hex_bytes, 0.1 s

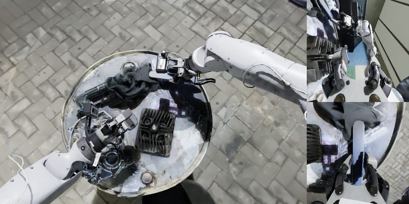R 70 725 329, -50 87 6, 12 0 99, 32. L -74 594 141, 78 -8 63, -8 -100 -2, 57. Camera 765, -1 96 29, 100 1 0

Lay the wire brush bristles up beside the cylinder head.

8537F1773823836885FFF7FE7FA82180080080084E
